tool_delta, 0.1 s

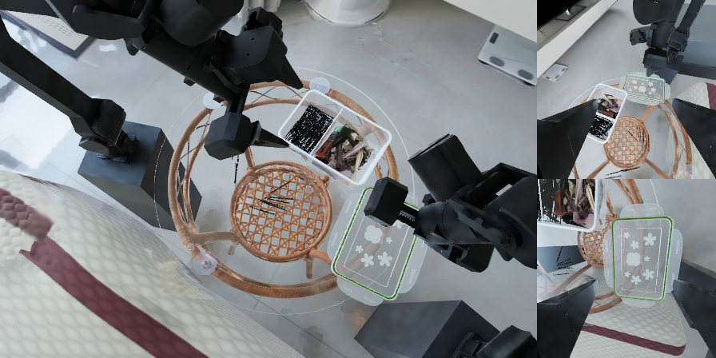R 221 585 123, -13 98 15, 89 19 -43, 86. L 25 425 245, 76 63 -17, -23 1 -97, 86. Camera 721, 0 94 33, 100 0 0

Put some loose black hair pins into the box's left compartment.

R499509504497498509500 L500500500500500500500
